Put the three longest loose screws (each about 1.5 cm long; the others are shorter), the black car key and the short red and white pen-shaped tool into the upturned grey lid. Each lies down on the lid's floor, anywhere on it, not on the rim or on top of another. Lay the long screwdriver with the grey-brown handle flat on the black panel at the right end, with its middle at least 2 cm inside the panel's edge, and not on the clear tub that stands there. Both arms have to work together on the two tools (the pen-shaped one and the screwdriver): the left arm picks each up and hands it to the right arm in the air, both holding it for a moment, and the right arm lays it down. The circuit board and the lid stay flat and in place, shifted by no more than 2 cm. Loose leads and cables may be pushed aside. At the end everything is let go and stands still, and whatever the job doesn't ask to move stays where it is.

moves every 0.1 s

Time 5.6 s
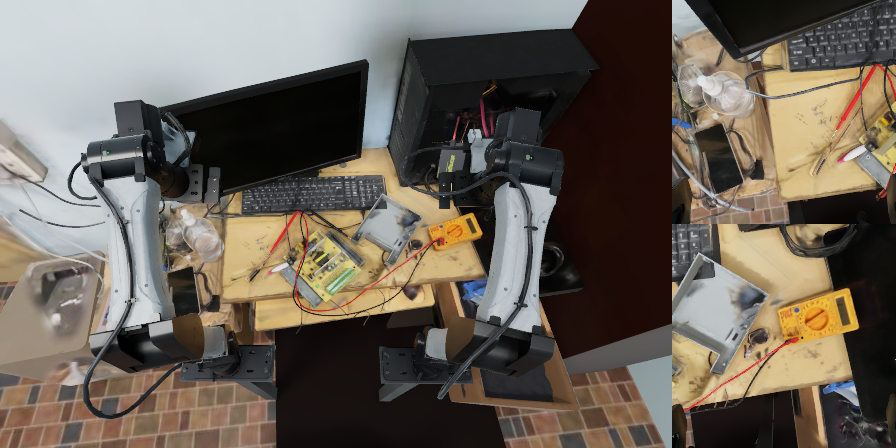C559 R570651360501590544600499498098 L432650362502589545600498498098

L503511497502503500493
L507522493503507499493
L511532490506511499484
L514529491511514499487
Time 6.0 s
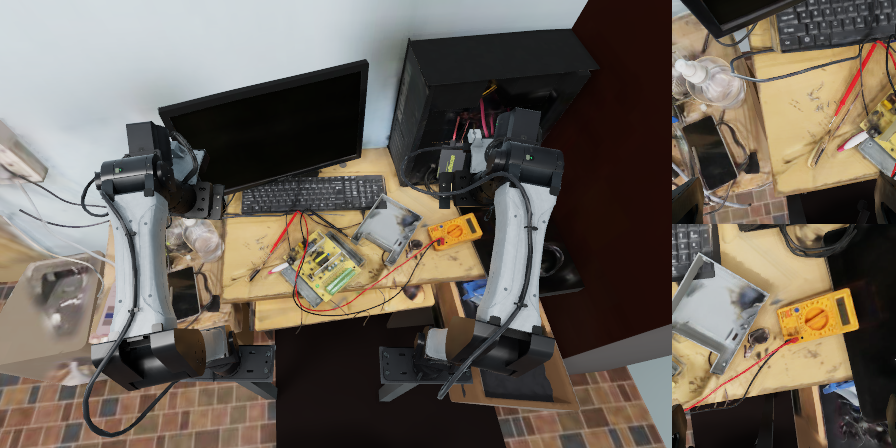C559 R570651360501590544600499498098 L434661357506590542600497493083

L513528494514515499493
L508514501513512499500
L509515504513512499487
L510519504513514499487
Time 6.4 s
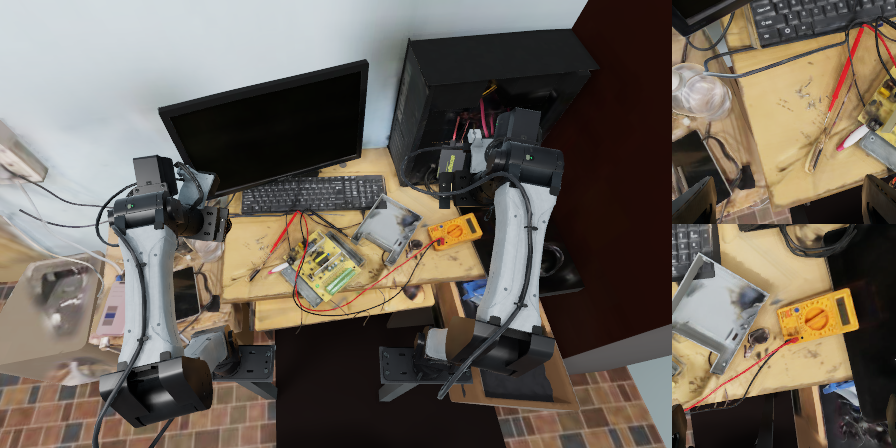C559 R570651360501590544600499498098 L437670354513587548598496482070

L513530497512515499493
L510518498511513499500
L511516500512513499486
L512519501513514499486
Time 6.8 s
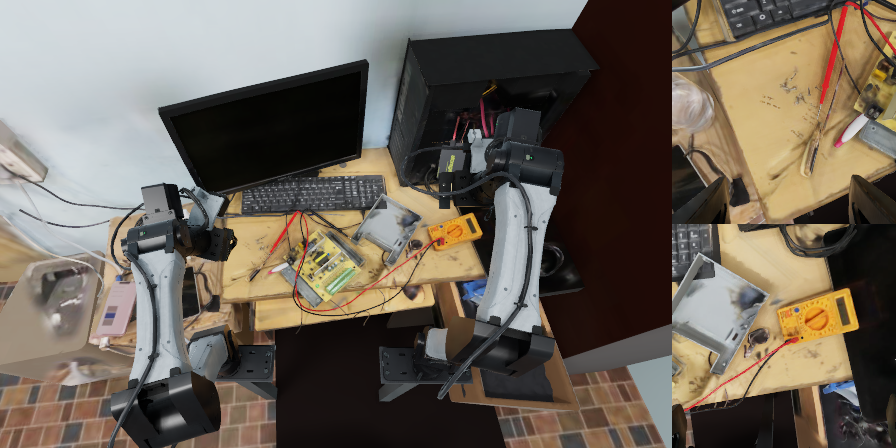C559 R570651360501590544600499498098 L440681350520584551595495471057

L514530496512516498493
L511520498511513499500
L511518501512514499486
L512520502514515499486
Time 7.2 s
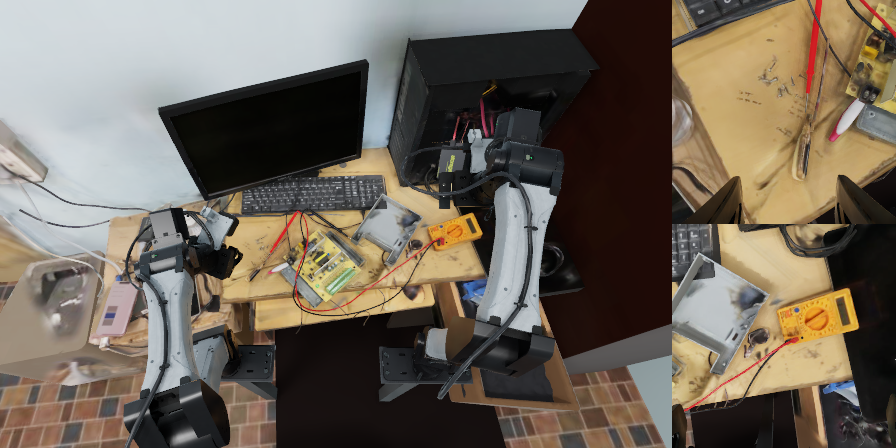C559 R570651360501590544600499498098 L443692347527581553591495460043

L513530498513517498493
L511520499512514498500
L509518503511511499500
L508517506511509500500
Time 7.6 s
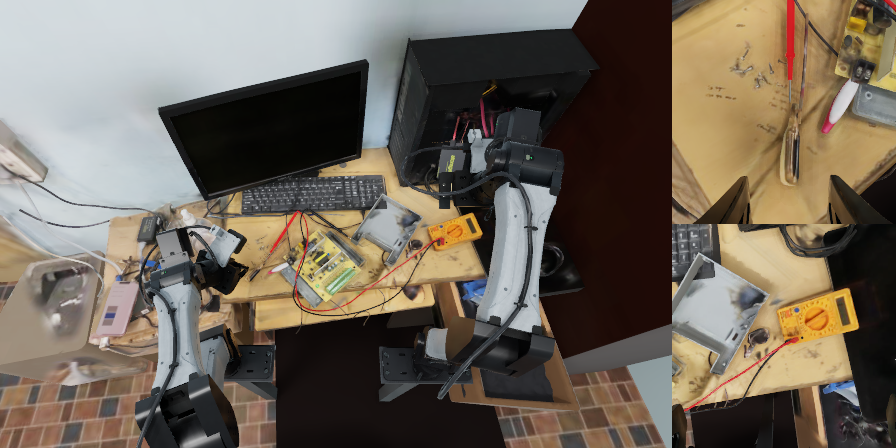C559 R570651360501590544600499498098 L446703345535577553587496450040

L507522504509507500500
L506519504508506499500
L505510507508505500500
L503506508507504500500
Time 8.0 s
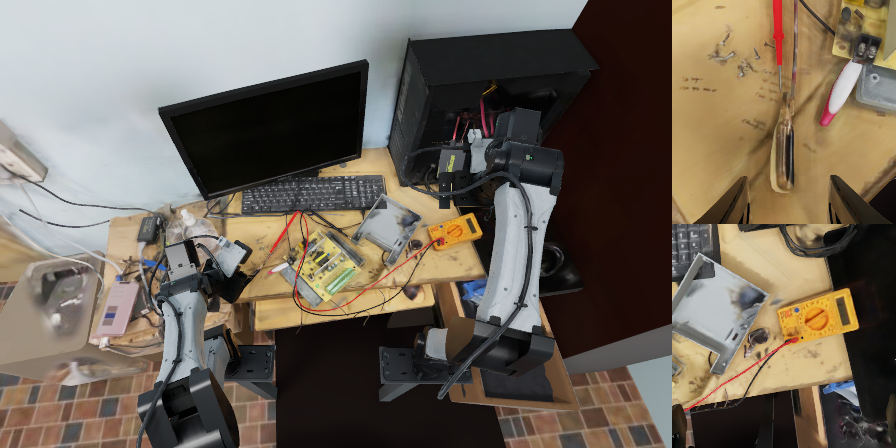C559 R570651360501590544600499498098 L447711344536576554585498447040

L503505508507503499500
L503506506505502499500
L504506505504502498500
L503504505504502499500
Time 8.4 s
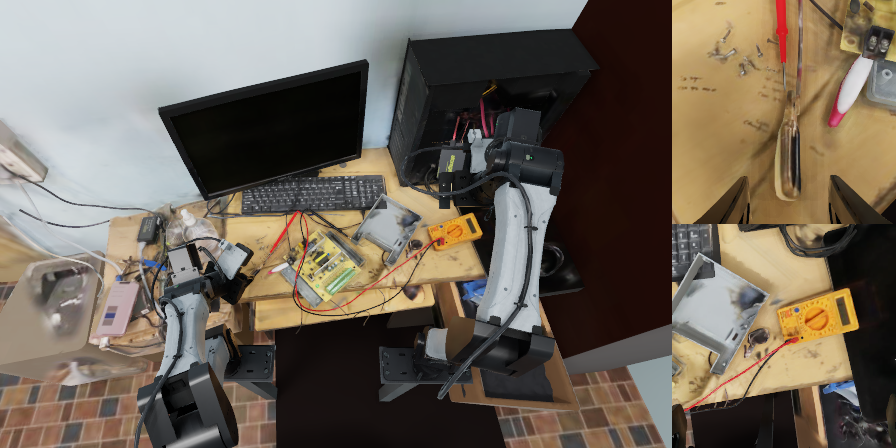C559 R570651360501590544600499498098 L447714345536575556584499446040

L503504505504502499500
L504504504503502498500
L504503504503502498500
L504500504503502498500
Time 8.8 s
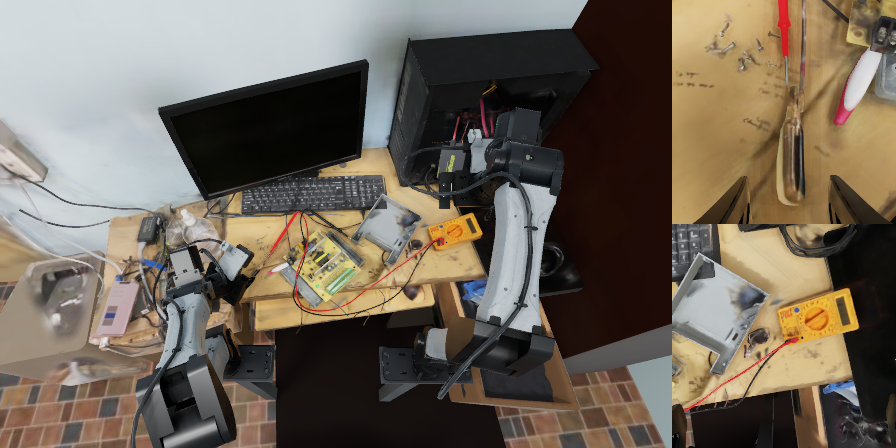C559 R570651360501590544600499498098 L447717345536575556584499446040

L504498504503502498500
L504497503503502498500
L504497502503502498500
L505497501502502498500
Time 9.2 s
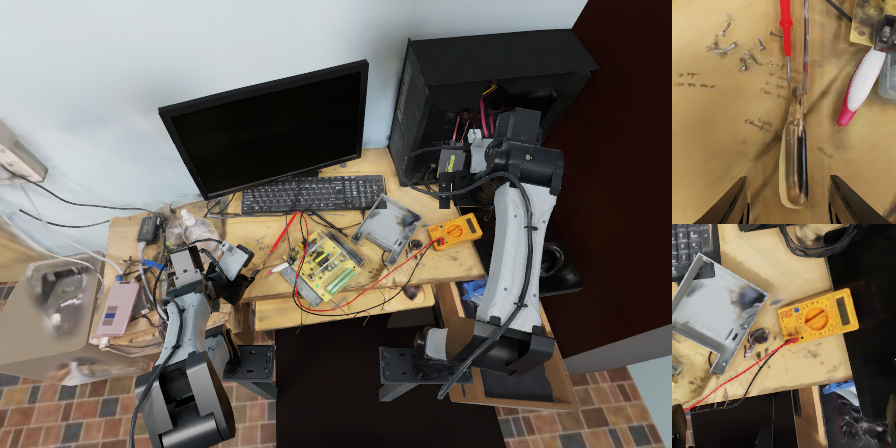C559 R570651360501590544600499498098 L447717345536574556584500446040

L505497501502502498500
L505497502502502498500
L505497502502502498500
L505497502502502498500
L504497501502502498500
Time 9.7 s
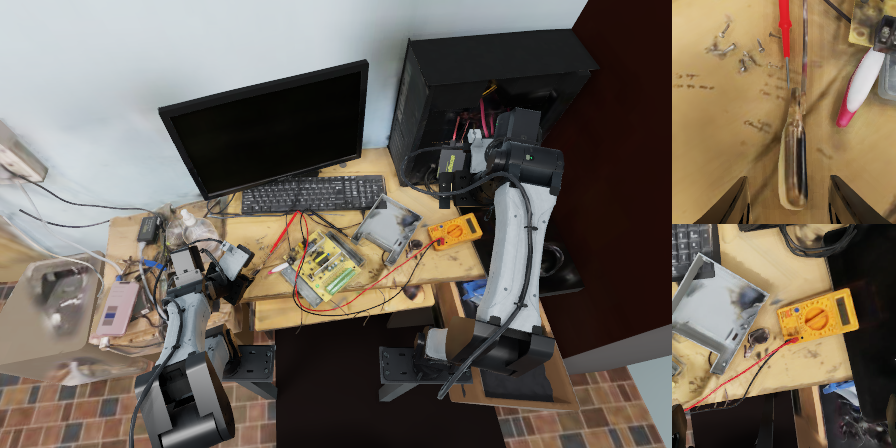C559 R570651360501590544600499498098 L447717345536574557584500446040

L504497501502502498500
L504497501
L503498501
L503498501
L503498501
L503498500
L503498500
L503498500
L503498500
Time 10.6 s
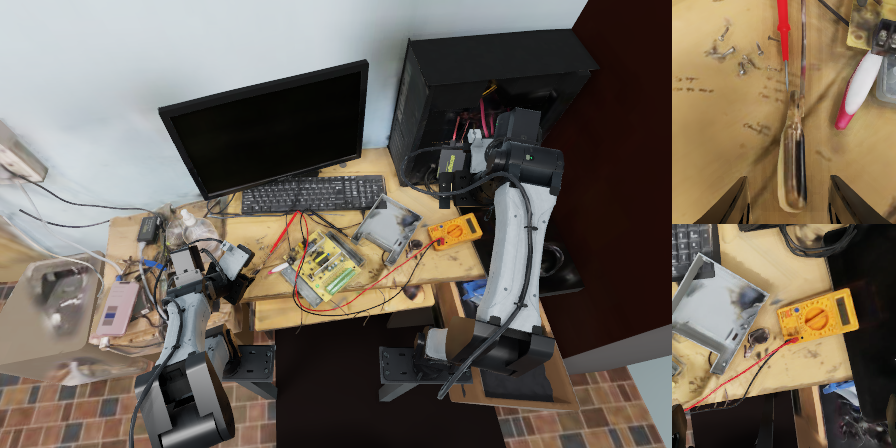C559 R570651360501590544600499498098 L447717346537574557584500446040

L503498500
L503498500
L502499500
hold
